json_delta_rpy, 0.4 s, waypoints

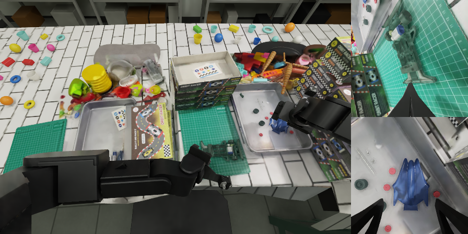R 496 -387 59, 33 -19 -93, -52 -85 -1, 75. L 370 -73 45, 55 -47 -69, -63 30 -71, 0. Base. Camera 220 23 579, 49 0 -87, 0 -100 -1

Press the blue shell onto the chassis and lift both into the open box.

{"right": {"position": {"x": 0.0, "y": -1.2, "z": -3.8}, "rotation": {"roll": -0.2, "pitch": 0.1, "yaw": -0.2}, "grip": 0.76}, "left": {"position": {"x": -1.8, "y": -1.5, "z": -4.4}, "rotation": {"roll": 0.3, "pitch": 0.1, "yaw": -0.1}}, "base": {"forward": -0.1, "left": 0.0, "turn_left": 0.0}}
